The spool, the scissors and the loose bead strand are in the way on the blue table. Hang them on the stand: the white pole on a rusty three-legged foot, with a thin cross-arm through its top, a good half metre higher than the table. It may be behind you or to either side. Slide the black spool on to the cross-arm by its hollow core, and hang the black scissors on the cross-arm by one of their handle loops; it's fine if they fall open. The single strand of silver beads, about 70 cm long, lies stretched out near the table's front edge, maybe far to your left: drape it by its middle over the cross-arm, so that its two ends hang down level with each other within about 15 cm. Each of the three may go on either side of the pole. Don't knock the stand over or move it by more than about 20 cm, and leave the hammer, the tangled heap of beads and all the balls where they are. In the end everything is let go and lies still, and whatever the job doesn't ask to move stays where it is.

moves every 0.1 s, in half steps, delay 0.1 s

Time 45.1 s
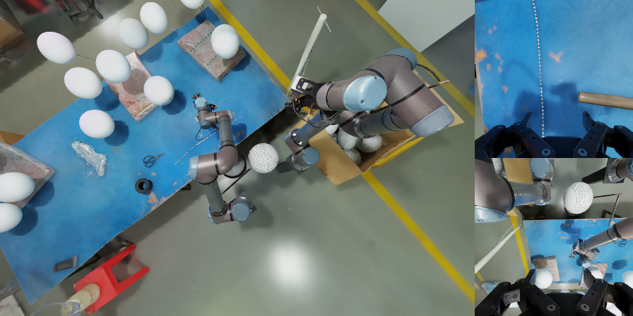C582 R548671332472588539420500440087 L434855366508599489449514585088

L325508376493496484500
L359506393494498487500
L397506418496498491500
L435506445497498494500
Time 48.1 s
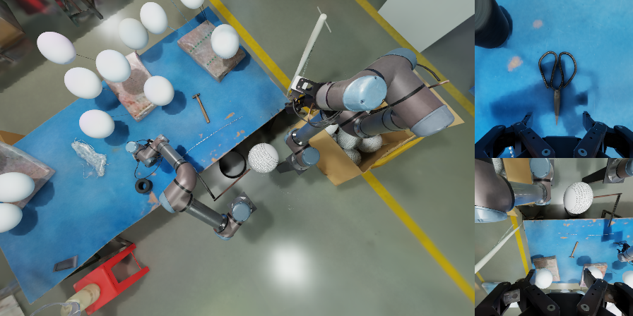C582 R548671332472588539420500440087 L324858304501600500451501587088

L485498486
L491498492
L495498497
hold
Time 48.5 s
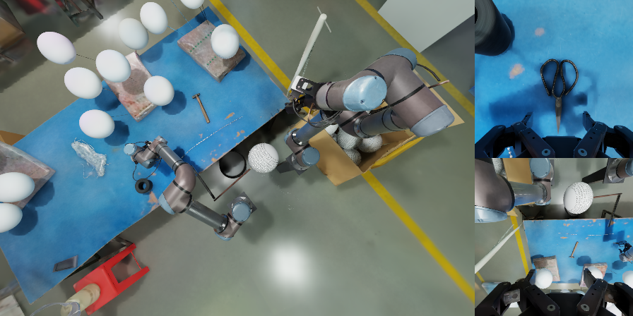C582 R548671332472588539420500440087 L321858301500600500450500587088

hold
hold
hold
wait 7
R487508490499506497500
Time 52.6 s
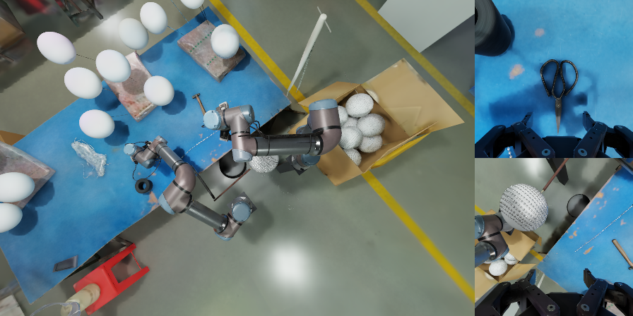C582 R488750331529593524407521530087 L321858301500600500450500587088

R300706496495542525500
R340670499496534519500
R334694502495538520500
R331720507494540522500
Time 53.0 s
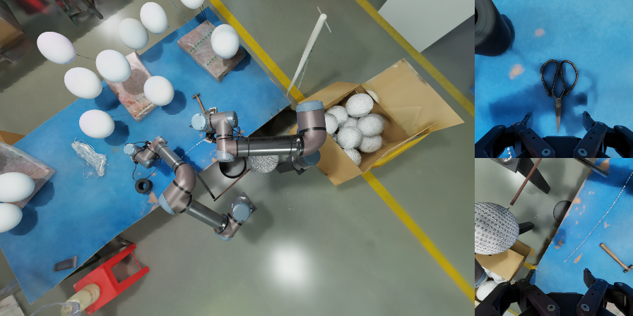C582 R467772331524595518411514543087 L321858301500600500450500587088

R366680507494532518500
R358710512494538522500
R358736516493542524500
R387692515494534518500
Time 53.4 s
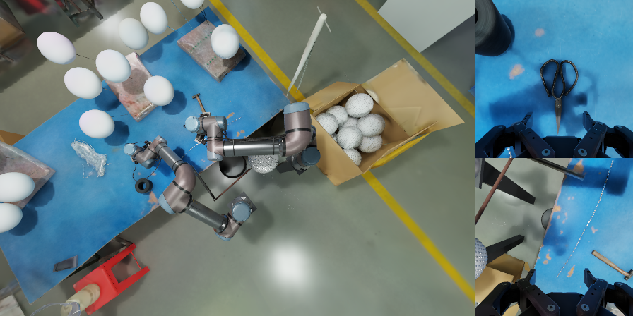C582 R449796332518598513418508556087 L321858301500600500450500587088

R387718519493538519500
R392732522491540520500
R417686518493532517500
R422702521493534517500
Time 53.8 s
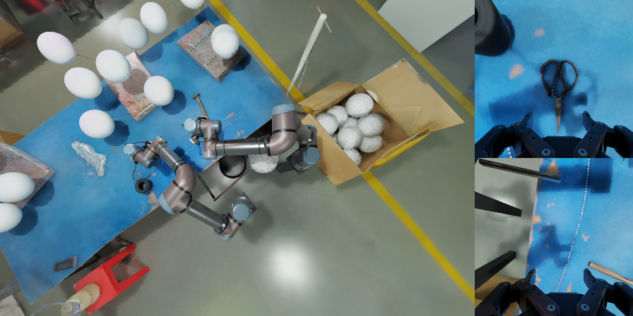C582 R435822334511599507427503569087 L321858301500600500450500587087

R432704520493534517500
R440710523492534518500
R450700522493534517500
R463672520492528514500
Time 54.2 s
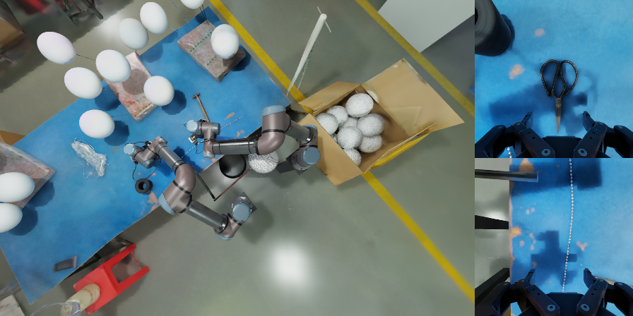C582 R427846336505600503438501578087 L321858301500600500450500587087

R475628515494522510500
R485584510496514507500
R491548507498508503500
R496526502
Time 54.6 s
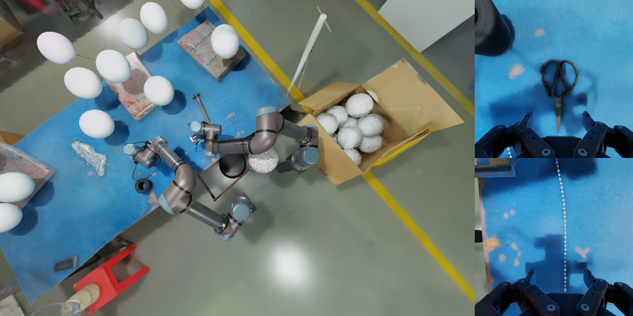C582 R424860338501600500444500583087 L321858301500600500450500587087

R497512501
R500506500
hold
hold
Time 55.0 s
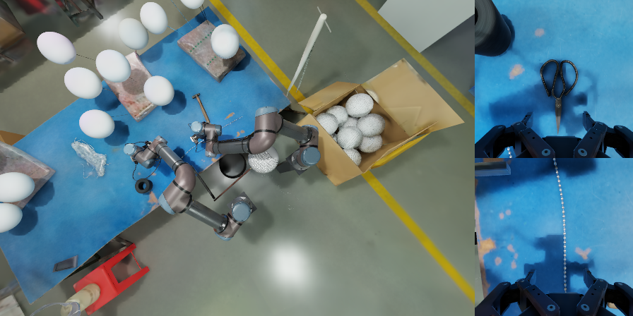C582 R424862338500600500445500584087 L321858301500600500450500587087

hold
hold
R496506507500500500460
R491512511500500500460
R489516514500498500460
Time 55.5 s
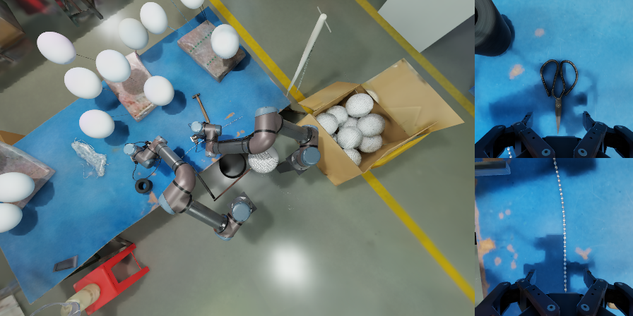C582 R424863338500600500445500584087 L321858301500600500450500587087

R486518515
R489518514500498500460
R490518513500498500460
R491516511499498502470
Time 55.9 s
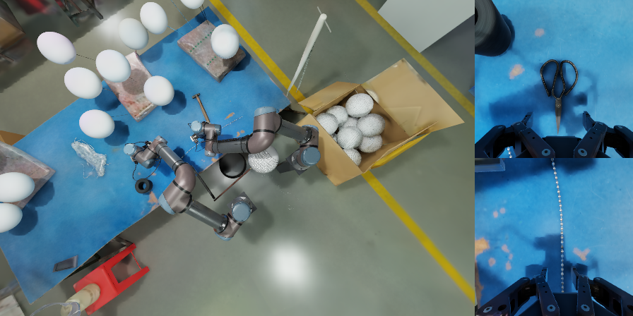C582 R422865340501600500445500583047 L321858301500600500450500587087

R493516508499500502469
R494516506499500502477
R495516504500500500490
R495514504
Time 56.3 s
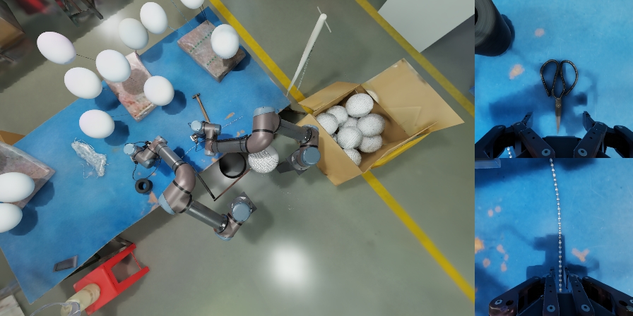C582 R422867341500600500445500583018 L321858301500600500450500587087

R496514502
R496512502
R496510502
R496508502
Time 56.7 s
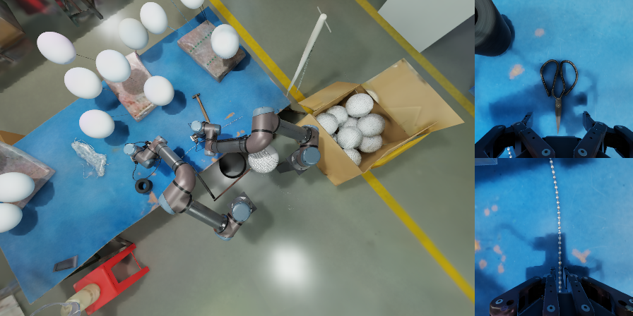C582 R422869341501600500445501583017 L321858301500600500450500587087

R497506501
R499506502
R499506502
R499506502
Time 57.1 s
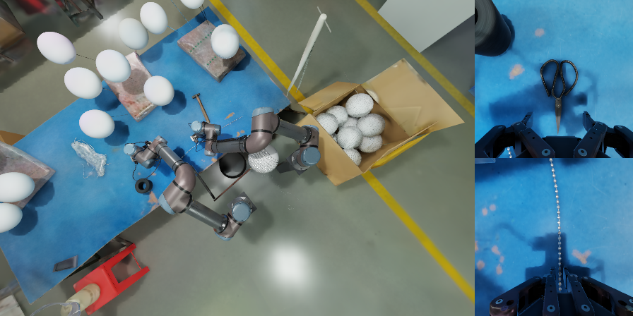C582 R421870341501600500445501583017 L321858301500600500450500587087

R499508502
R499508502
R499508502
R499508502
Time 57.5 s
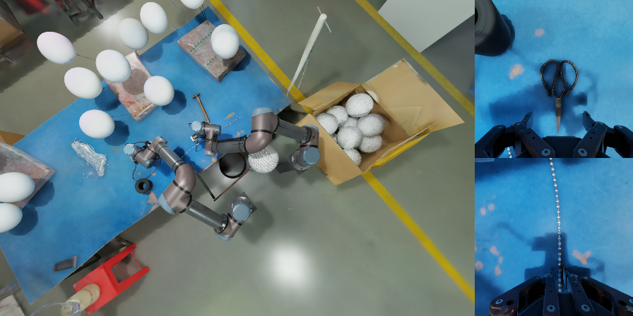C582 R421871341501600500445500583017 L321858301500600500450500587087

R499508502
R499506502
R499506502
hold
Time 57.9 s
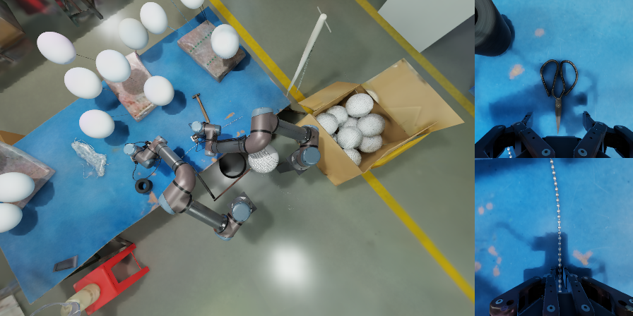C582 R421872341501600500445501583017 L321858301500600500450500587087

hold
R499500502500500500483
R500500500500500500483
R500500500500500500483
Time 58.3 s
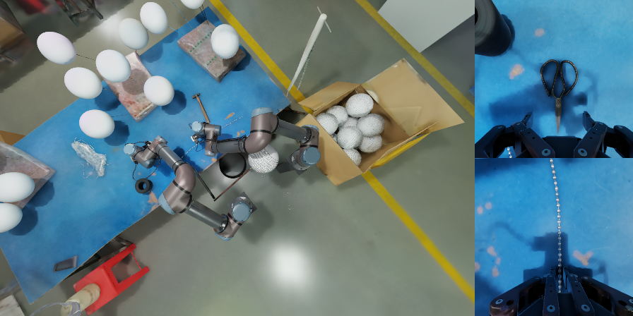C582 R421873341501600500445500583017 L321858301500600500450500587087

hold
R500498500500500500494
hold
hold
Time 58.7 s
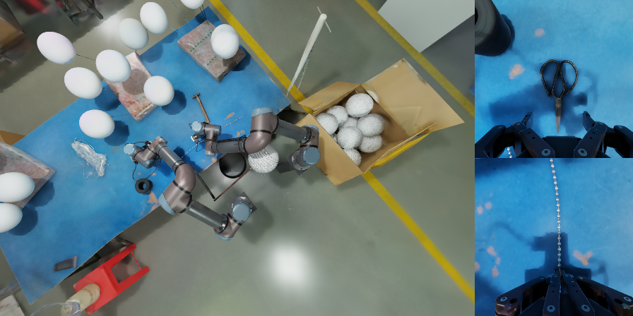C582 R422873341501600500445501583003 L321858301500600500450500587087

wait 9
R498482503
R495438513
R495370525500502500497
R498292538500506500497
R514214550500508500497
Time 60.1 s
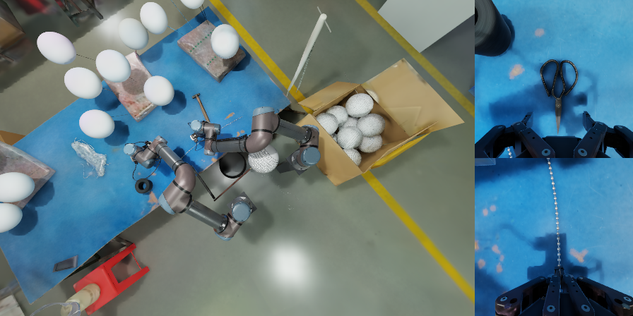C582 R421863343501600500445501584003 L321858301500600500450500587087

R517258542500508500497
R540214547500508500497
R535288535500506500497
R559242537500508500497
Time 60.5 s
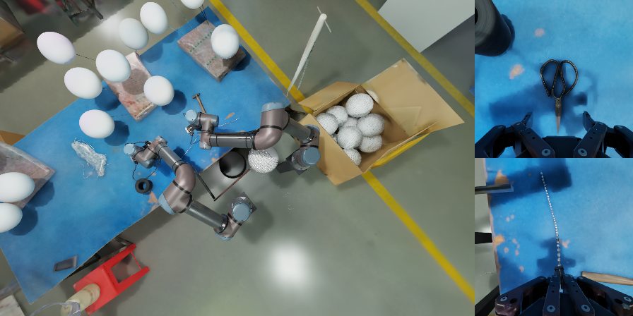C582 R423831349501600500448501585003 L321858301500600500450500587087

R551304528
R577258531500506500497
R604230532500508500497
R590280525500506500497
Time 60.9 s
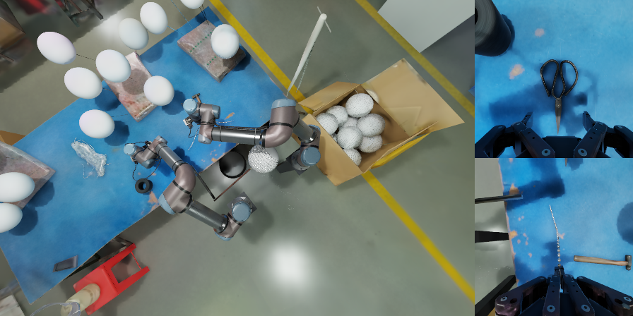C582 R429807352501600500450501587003 L321858301500600500450500587087

R605274523500506500497
R605298518
R592334513500504500497
R568382507
